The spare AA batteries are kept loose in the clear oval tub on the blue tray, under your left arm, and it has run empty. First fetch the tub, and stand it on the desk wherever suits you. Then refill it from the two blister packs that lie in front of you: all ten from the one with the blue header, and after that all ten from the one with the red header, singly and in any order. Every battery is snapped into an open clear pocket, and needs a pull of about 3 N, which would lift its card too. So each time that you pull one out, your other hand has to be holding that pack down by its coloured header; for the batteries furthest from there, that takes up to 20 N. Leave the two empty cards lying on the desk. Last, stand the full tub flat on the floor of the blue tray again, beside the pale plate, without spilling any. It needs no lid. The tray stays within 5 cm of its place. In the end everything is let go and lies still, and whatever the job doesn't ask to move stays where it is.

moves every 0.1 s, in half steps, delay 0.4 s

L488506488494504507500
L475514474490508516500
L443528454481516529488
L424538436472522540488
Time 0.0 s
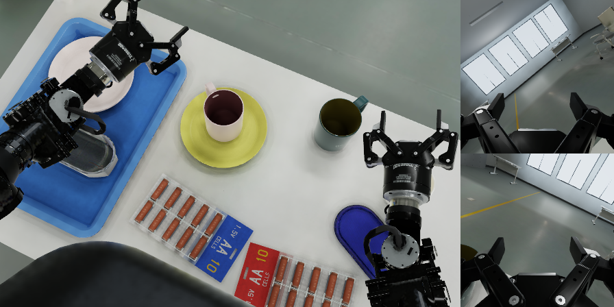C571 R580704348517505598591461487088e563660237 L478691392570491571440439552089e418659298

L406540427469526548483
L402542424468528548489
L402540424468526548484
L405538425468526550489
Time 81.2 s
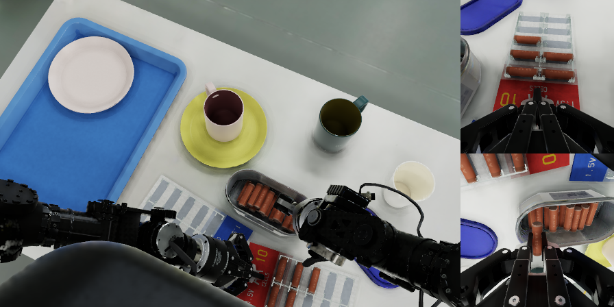C571 R537736304495596528413482546013e567624262 L518750277568571485521500598000e424667289

hold
hold
R501496502500500500514
R501494502500500500512
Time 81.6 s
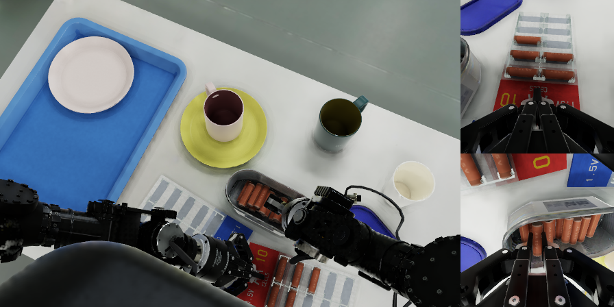C571 R534743305495596527413482547013e562630262 L518750277568571485521500598000e424667289

R508464489500500500510
R517436479
R539442437491490500500
R554462399479480499500
R562496378472474498500
R555518381472472498500
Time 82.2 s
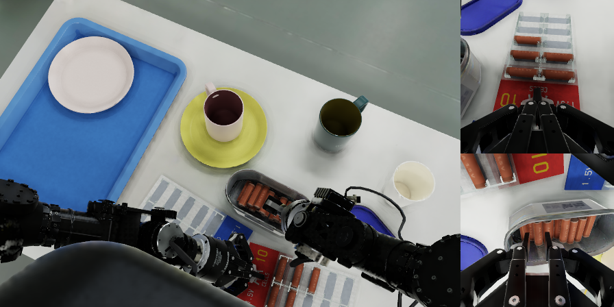C571 R534739303494596527413482546024e565627262 L518750277568571485521500598000e425667289

R534554418484484499500
R513580461
R498574481
R491554491
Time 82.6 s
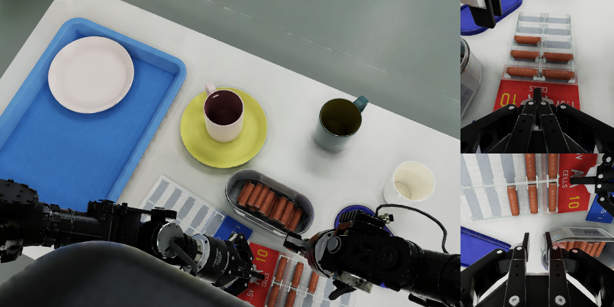C571 R543735282492599511406489533024e574618260 L518750277568571485521500598000e425667289

R495526498
R498508496
hold
hold
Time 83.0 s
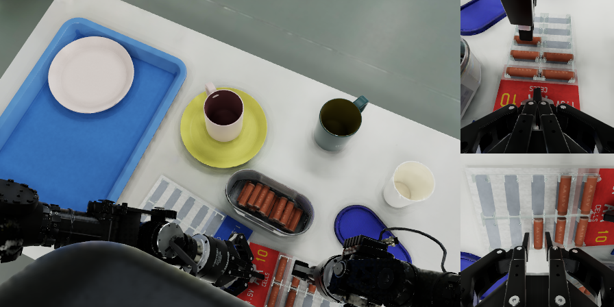C571 R546747274492599506405490530024e574626258 L518750277568571485521500598000e425667289

R500500500500500500476 L495506503
R500500500500500500476 L488512503
R503492501500500500487 L487512501
R504484503499500498488 L486512502
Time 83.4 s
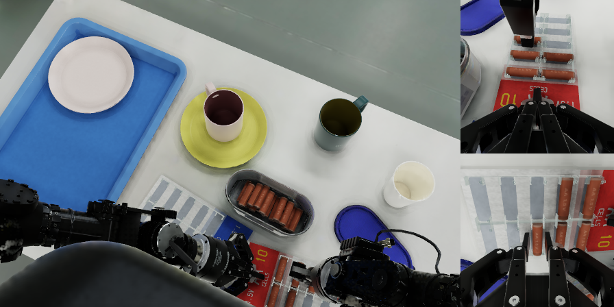C571 R546749274492599506405490530024e573629258 L518750277568571485521500598000e425667289

R506446508499502498488 L486512502
R506412513500502500488e532428498 L486512502
R489410561513510505490e523436498 L494506501
R471426598522520509490 L499498498
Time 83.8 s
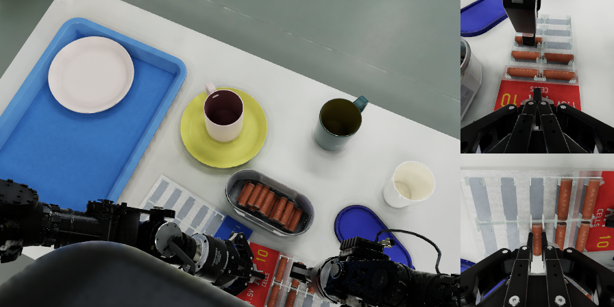C571 R546749274492599506405490529013e573627258 L518750278570570485522500598000e424667289

R452458620526522512490
R444484626527522510490
R437522611522520509490
R435548592518516509490
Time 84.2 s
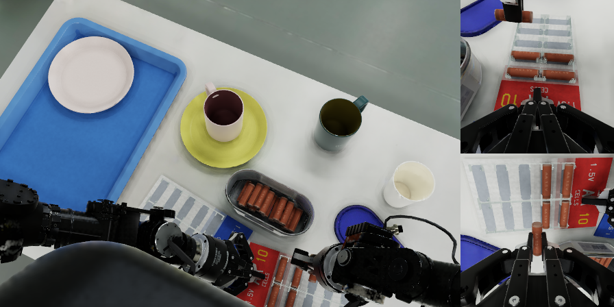C571 R543734281490599511407487533013e576619258 L518750278569571485522500598000e424667289

R455562550510510506490
R467562515
R486538498
R492512497
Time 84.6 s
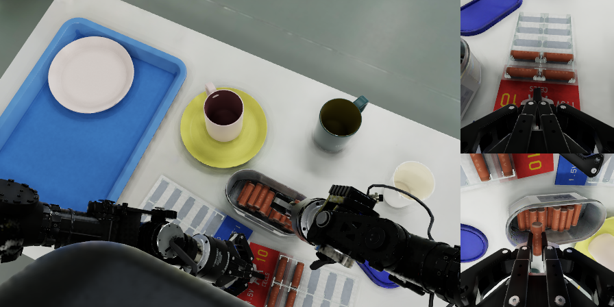C571 R533734305486594530414474544013e570623261 L518750277568571485522500598000e425667289

hold
hold
hold
R500498500500500500514
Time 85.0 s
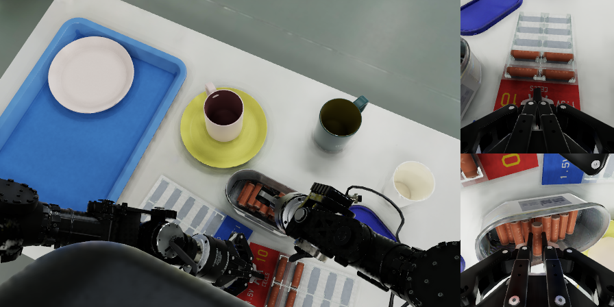C571 R528743309485593533416471545013e563633261 L518750278568571485521500598000e424667289

R500494500500500500512
R506466489500500500510
R515440480
R525446435489492496500e558446488
R529464393481484493500e555450485
R529484369477482493500
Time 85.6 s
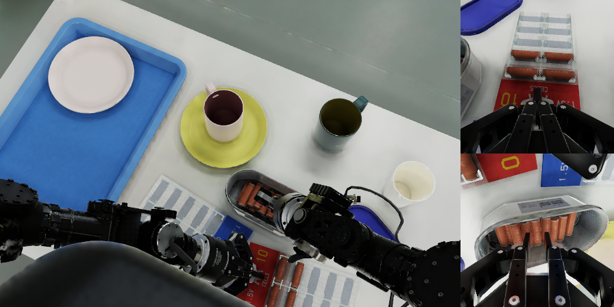C571 R527742308485593532416470545023e564632261 L518750278568571485521500598000e424667289

R528494367476480491500
R524514372476480491500
R518530374474478492500
R506558415485488496500
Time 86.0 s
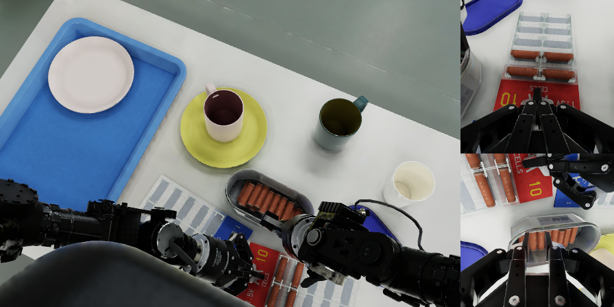C571 R530733292485596522411477540024e572623260 L518750278568571485521500598000e424667289

R494580459e471560500
R490570483e471554500
R486548493
R493522499
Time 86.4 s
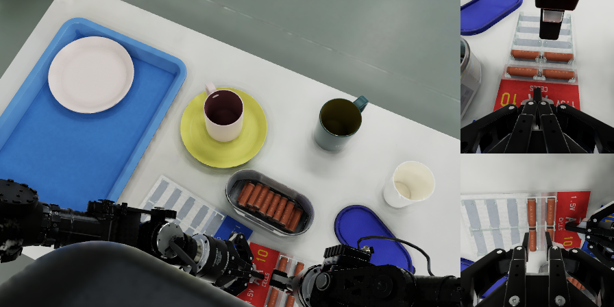C571 R535737267489599505405488530024e575622258 L518750278568571485521500598000e424667289

R496508497
hold
hold
R499500498498500501476 L496506502
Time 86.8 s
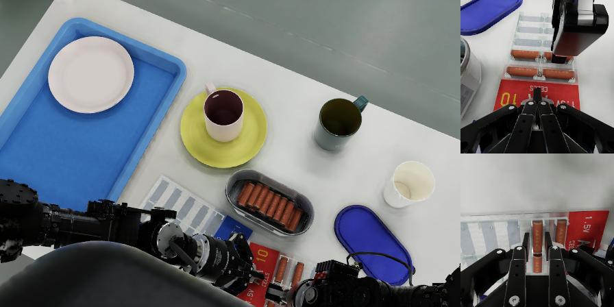C571 R534749264489599504405488530024e571631258 L518750278568571485521500598000e424667289

R501500497498500501476 L490510502
R503492501500500500487 L488512503
R504484503500500500488 L488512503
R511444508500500500488 L488512503
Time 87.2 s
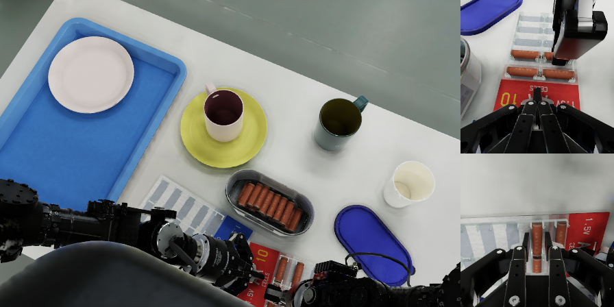C571 R534750264489599503405488530019e571632258 L518750277569571485521500598000e424667289

R515410513500500500488 L488512503
R520412566510510498490 L496504502
R519428610521518497490 L503498501
R515458639524522495490
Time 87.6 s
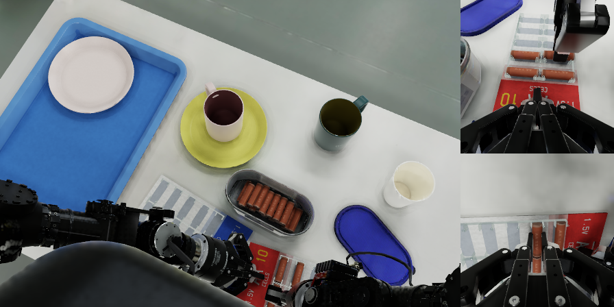C571 R534747263488599502405488529013e571629258 L518750277570570484521500598000e424667289

R514482646524522495490
R501516634521520497490
R490542615517518499490e443554520
R482558561509508500490e448560511
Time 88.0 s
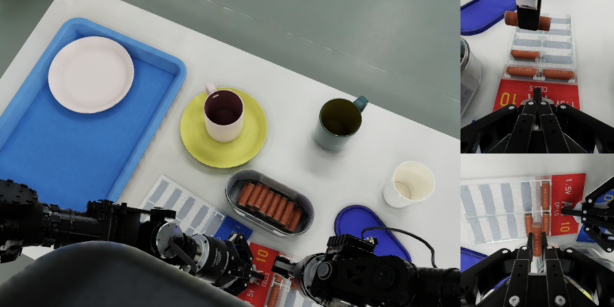C571 R536732278490599512408486536013e574618260 L518750277569571485521500598000e424667289

R478562519
R485540496
R491514495
hold
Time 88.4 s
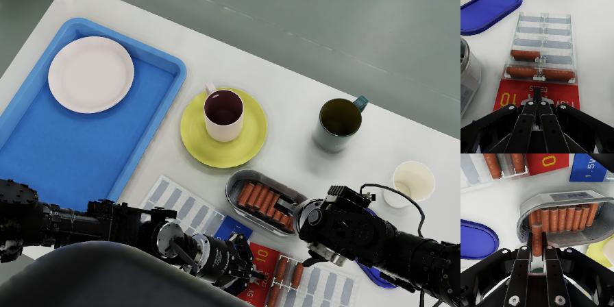C571 R537736304495596527413482547013e567623262 L518750277568571485521500598000e425667289

hold
hold
hold
R500496500500500500514
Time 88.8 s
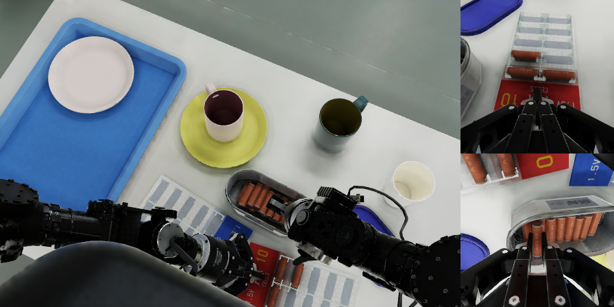C571 R535742305495596527413482546013e563629262 L518750278568571485521500598000e425667289

R500494500500500500512
R505468491500500500509
R513444481
R520448440489490501500
R526464400478478501500
R525504384474472501500
R517534390475472503500
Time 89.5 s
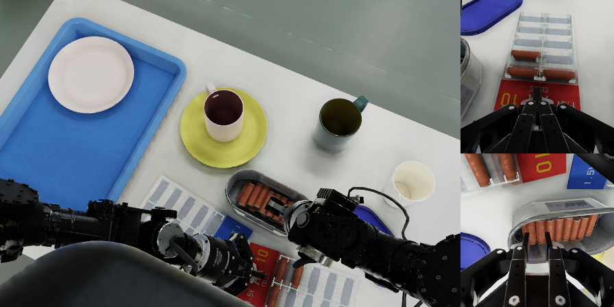C571 R535739302494596527413482546023e565627262 L518750278568571485521500598000e425667289

R504560428486484502500
R495574467
R489562490
R488546493
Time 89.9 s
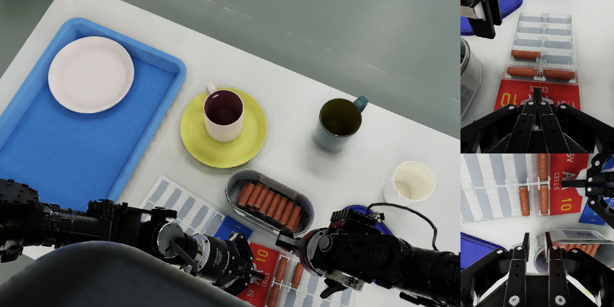C571 R539736283490599511406487533023e572619261 L518750278568571485521500598000e425667289

R493522499e498528490
R496508497e505514491
hold
R504500500
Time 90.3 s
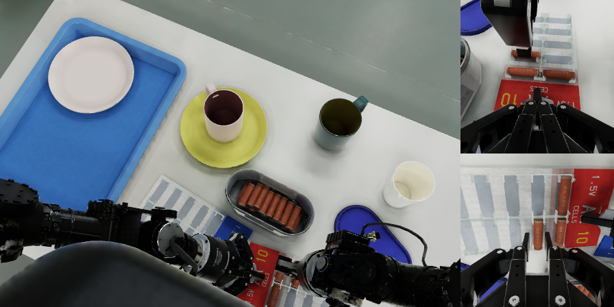C571 R538748277489599507405487529023e570628259 L518750278568571485521500598000e425667289

R504500500
R504500500
hold
hold
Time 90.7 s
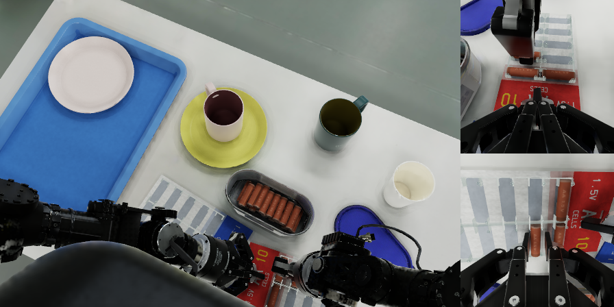C571 R537750276489599507405487529023e570631258 L518750278568571485521500598000e425667289

hold
R500500500500502500477 L494506501
R500500500500502500477 L488512503
R501492502500500500487 L487512501
R504484503500500500488 L487512501
R510442511500500500488 L487512501
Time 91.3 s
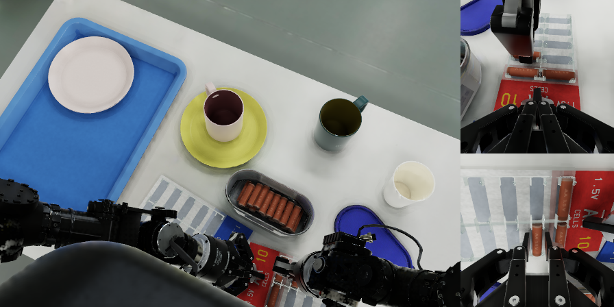C571 R538750276489599507405487529019e570631258 L518750278569571485521500598000e425667289

R512404516500500500488 L487512501
R502408574515514499490 L493504499
R490430624528528502490 L499498498
R474478636530530503490
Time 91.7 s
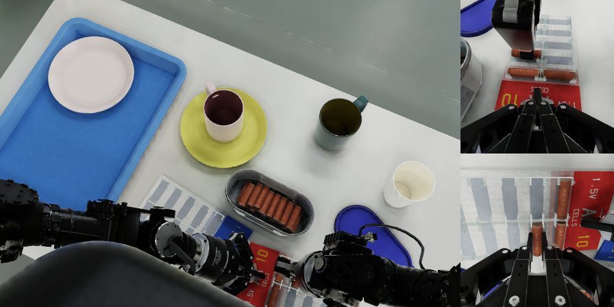C571 R538747276489599506405487529013e571629259 L518750278570570485522500598000e425667289

R468518634528528502490
R464550574514514502490
R468564526
R480544500
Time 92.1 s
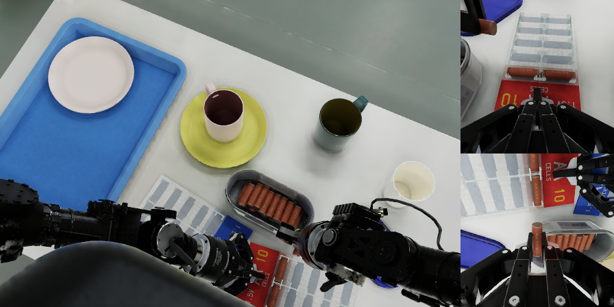C571 R537732293489597520410482540013e573620260 L518750278569571485522500598000e425667289

R486514498
R495500498
hold
hold
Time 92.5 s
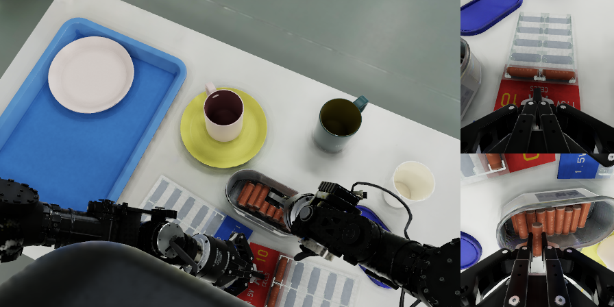C571 R532741307491595530414478546013e565630262 L518750278568571485522500598000e425667289

hold
hold
R498498501500498500514
R498494501500498500512
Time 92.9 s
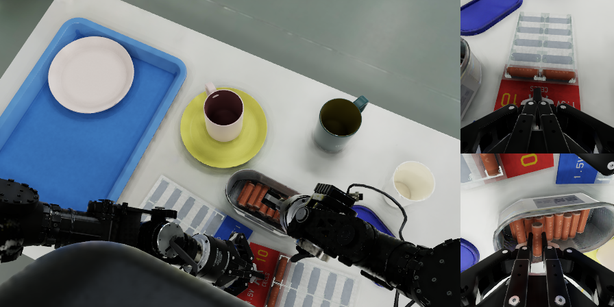C571 R532741307491595529414477546013e564631262 L518750278568571485521500598000e425667289

R501470488500500500510
R507448477
R505454436491492500500
R501470398481482502500
R495488376478480501500
R493498377479482499500
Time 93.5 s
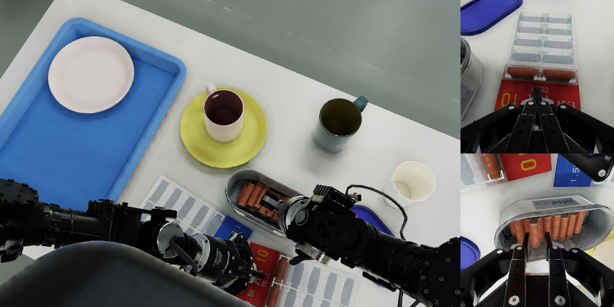C571 R531736304490595529414477545024e566627262 L518750278568571485521500598000e425667289

R485524379478480501500
R482544391478480501500
R480564430487488501500
R478572468496496502500
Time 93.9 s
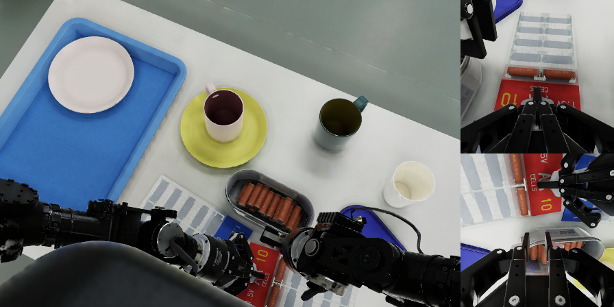C571 R530733284487598516409482537024e572621261 L518750278568571485521500598000e425667289

R486562489
R486544493
R492522497
R496508495
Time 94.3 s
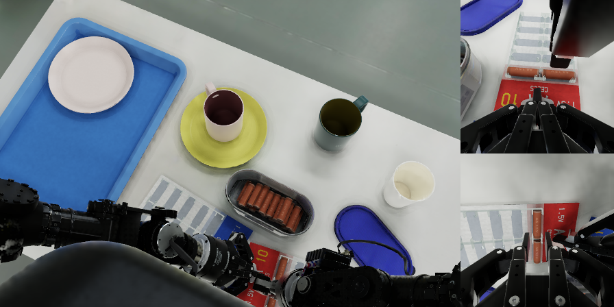C571 R528742267486599505406485529024e570627260 L518750278568571485521500598000e425667289

hold
hold
hold
R499502498498500501476 L496504500
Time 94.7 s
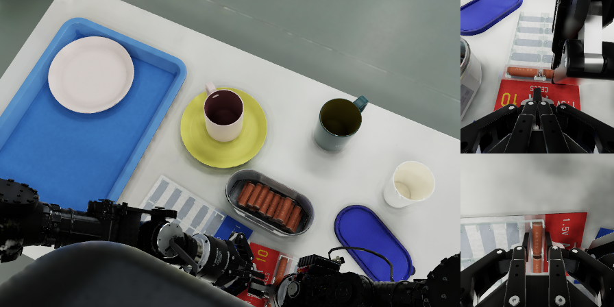C571 R526749266486599504406485529024e567633259 L518750278568571485521500598000e425667289

R500502500498500501476 L490510502
R501492502500500500487 L490512502
R504484503500500500488 L490510502
R512448507500502500488 L490510502
R519416511500502500488 L490510502
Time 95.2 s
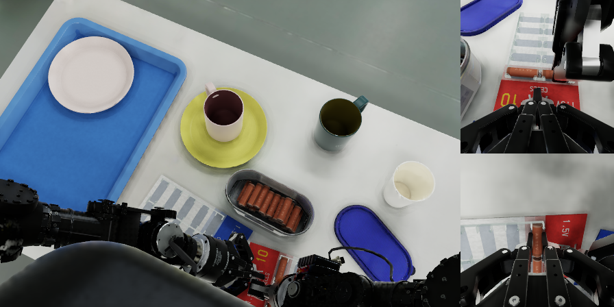C571 R526750266485599504406485529013e567633259 L518750277569571485521500598000e424667289

R532412558510510498490 L496504502
R538424599517518494490 L503498501
R540454627523522492490
R536480638523522493490
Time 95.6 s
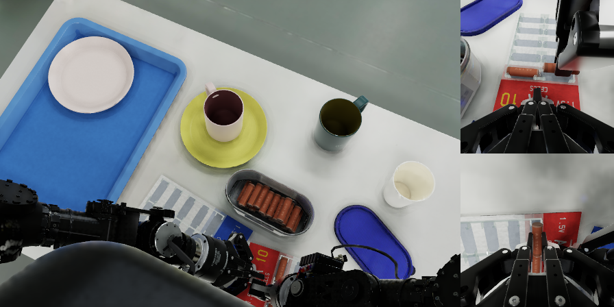C571 R527741266485599503406485529013e570627260 L518750277570570484521500598000e424667289

R526510629522522494490
R515530617520520495490e453538518
R498548565510510498490e454548511
R486554527
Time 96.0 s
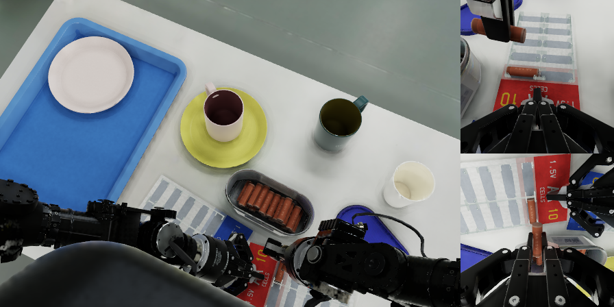C571 R534731289491598518410484540013e571620261 L518750277568571485521500598000e424667289

R487536500
R494512496
hold
hold
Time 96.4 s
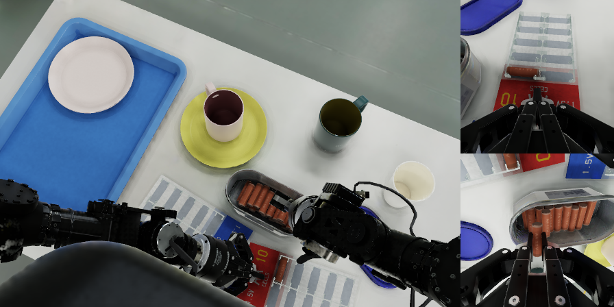C571 R536738305495596528413482547013e566625263 L518750278568571485521500598000e425667289

hold
R500498500500500500514
R500494500500500500512
R504472489500500500510
R508450479
R503458437488488503500
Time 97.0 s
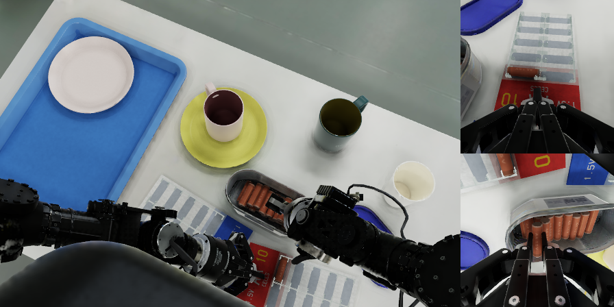C571 R535741304495596527413482546014e564628263 L518750278568571485521500598000e425667289

R497476400477474507500
R492516393477472507500
R485546407478474506500
R482566438486486502500
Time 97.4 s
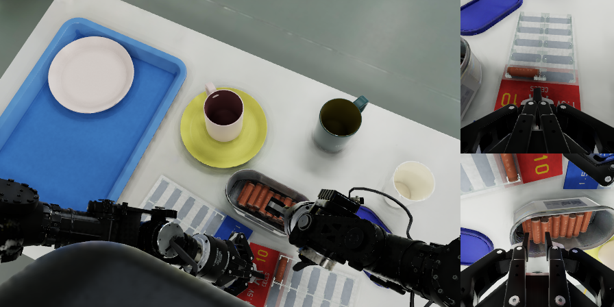C571 R534734297492597524412483543024e567624262 L518750278568571485521500598000e425667289

R482570475496496502500
R485556492
R489542494
R493522499
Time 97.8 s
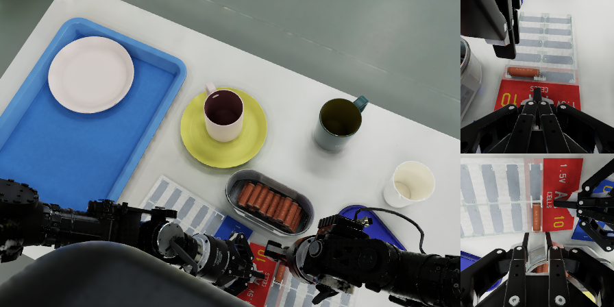C571 R532739281487599508406485530024e570623261 L518750278568571485521500598000e425667289

R496508497e503514492
Re506508493
R504502498
hold
